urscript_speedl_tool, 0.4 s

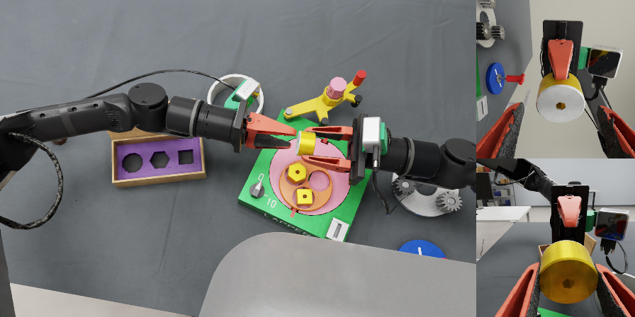R 121 581 215, -99 0 15, 15 0 99, 41. L 76 578 223, 97 1 -23, 1 -100 0, 55. Camera 787, 0 95 32, 100 0 0

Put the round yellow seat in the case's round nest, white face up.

speedl(in_tool([0.000, 0.000, 0.000, 0.00, 0.00, 0.00]), a=5) # right
rq_move(183) # right
speedl(in_tool([0.004, -0.001, 0.035, -0.01, 0.00, 0.02]), a=5) # left
rq_move(184) # left
